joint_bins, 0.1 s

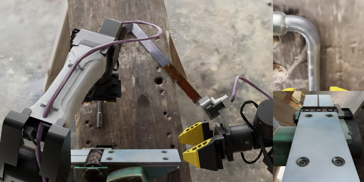R joints 23 90 6 69 -60 46, 183 -78 115, 12 99 -12, 51 -17 -84, 94. L joints -33 136 112 -72 -4 -21, 370 82 27, -5 12 -99, -22 -97 -10, 28. Camera 73 61 839, 34 -9 -94, -25 -97 0

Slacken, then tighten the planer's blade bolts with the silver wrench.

119 116 149 86 117 98 255 128 126 133 120 128 128 77
